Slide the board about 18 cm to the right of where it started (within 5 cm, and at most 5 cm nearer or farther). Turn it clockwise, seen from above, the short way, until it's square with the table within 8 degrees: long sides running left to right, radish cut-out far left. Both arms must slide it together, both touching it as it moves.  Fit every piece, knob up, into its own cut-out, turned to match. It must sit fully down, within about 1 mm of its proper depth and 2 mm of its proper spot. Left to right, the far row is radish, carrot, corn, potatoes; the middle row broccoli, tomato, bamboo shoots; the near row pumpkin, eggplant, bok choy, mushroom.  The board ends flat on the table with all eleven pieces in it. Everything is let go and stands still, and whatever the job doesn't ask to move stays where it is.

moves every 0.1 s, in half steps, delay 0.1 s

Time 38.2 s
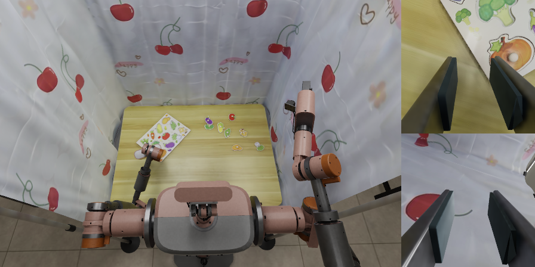C561 R583645375527505596473404513027e582651223 L422824394488594532593500536026e414808311

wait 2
R502498496e500502497
R508490484502504506500e502510489
R518478467505508511500e502520479
R524468448509512513500e501532467
R530462429510514517500e501544457
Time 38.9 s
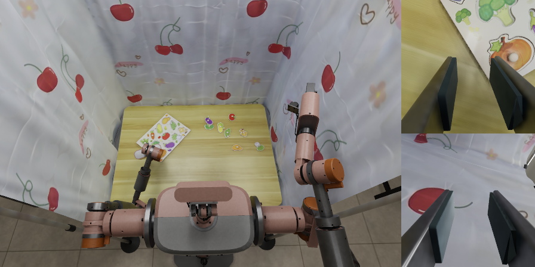C561 R586642370531505595479403512027e582654219 L422824394488594532593500536026e414808311

R532460412511514522500e501556450
R534462394515516527500e501568444
R532468378515516531500e500580443
R526480367515512534500e499592441
R518494355514510537500e500602443
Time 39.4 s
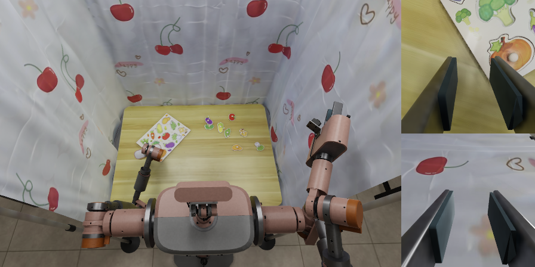C561 R594634343543504590504400502027e582671206 L422824394488594532593500535026e414808311

R510508344514508539500e501614447
R500526341514502539500e500622453
R487544341514498539500e500630460
R475560340511494539500e500634470
R464574343510488535500e499638481
